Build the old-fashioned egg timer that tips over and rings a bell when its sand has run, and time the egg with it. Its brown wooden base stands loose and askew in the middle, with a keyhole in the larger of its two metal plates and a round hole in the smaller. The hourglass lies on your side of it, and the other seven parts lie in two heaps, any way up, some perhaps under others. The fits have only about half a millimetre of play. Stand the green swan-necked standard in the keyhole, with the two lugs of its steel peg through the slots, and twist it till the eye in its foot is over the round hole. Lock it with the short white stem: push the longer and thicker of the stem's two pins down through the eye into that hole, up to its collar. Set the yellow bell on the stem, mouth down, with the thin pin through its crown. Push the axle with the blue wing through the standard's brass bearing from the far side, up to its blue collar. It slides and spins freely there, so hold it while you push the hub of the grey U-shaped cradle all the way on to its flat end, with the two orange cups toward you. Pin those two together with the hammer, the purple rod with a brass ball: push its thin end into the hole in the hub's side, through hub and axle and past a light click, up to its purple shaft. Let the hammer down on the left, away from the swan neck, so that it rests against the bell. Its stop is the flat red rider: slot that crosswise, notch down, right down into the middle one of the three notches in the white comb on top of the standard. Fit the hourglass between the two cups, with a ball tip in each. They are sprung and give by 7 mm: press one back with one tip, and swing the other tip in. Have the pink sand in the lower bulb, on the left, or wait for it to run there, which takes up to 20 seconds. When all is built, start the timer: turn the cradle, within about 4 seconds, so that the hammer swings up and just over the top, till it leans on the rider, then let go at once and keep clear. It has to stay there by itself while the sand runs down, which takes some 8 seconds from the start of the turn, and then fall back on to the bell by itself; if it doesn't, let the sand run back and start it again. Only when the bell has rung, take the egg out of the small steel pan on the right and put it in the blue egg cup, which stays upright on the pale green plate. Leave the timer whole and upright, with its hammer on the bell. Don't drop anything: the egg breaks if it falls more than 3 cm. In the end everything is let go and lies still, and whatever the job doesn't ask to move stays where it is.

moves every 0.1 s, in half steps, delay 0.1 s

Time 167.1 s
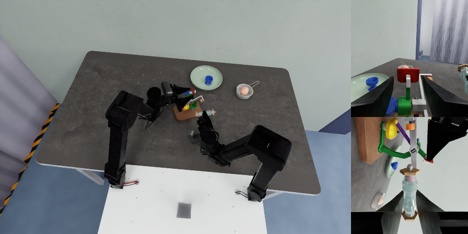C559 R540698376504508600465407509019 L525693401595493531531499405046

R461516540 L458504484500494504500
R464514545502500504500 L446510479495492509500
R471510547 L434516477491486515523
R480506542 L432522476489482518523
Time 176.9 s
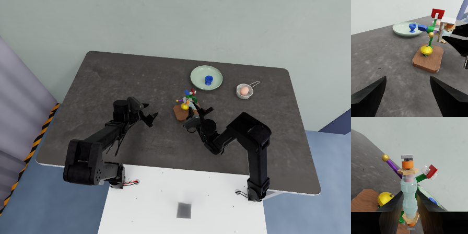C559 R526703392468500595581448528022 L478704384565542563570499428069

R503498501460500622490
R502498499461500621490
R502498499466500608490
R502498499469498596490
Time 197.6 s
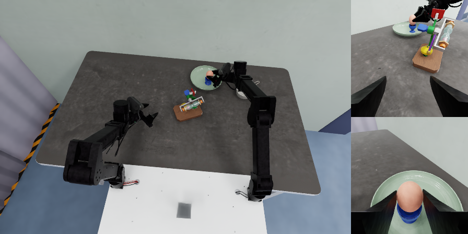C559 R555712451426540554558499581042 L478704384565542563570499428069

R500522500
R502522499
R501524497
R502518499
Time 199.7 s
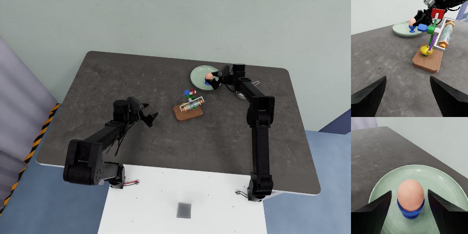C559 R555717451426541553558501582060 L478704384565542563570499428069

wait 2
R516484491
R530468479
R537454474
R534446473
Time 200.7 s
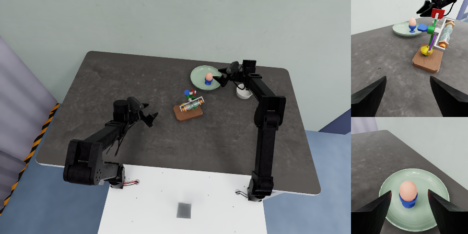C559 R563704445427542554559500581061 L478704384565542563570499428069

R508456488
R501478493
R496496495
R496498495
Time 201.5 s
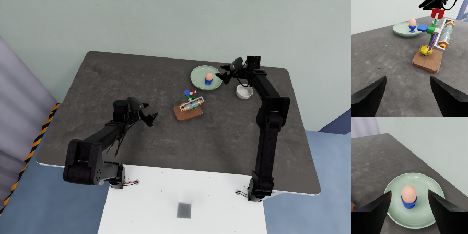C559 R565698444426541553558500581061 L478704384565542563570499428069

hold
hold
hold
hold
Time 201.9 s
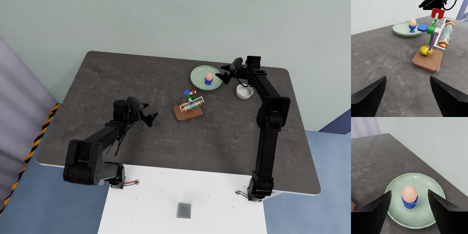C559 R565697444426541553558500581061 L478704384565542563570499428069

hold
hold
hold
hold
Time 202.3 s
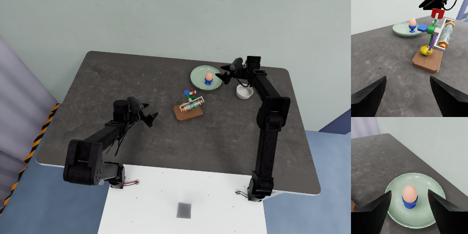C559 R565697443426541553558500581061 L478704384565542563570499428069

hold
hold
hold
hold
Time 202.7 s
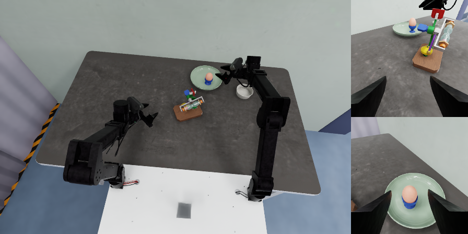C559 R565697443426541553558500581061 L478704384565542563570499428069

hold
hold
hold
hold
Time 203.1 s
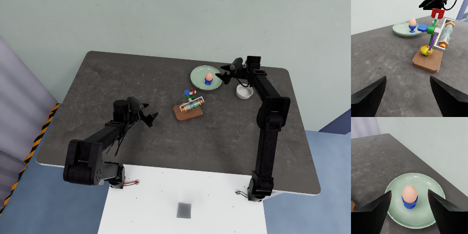C559 R565697443426541553558500581061 L478704384565542563570499428069

done
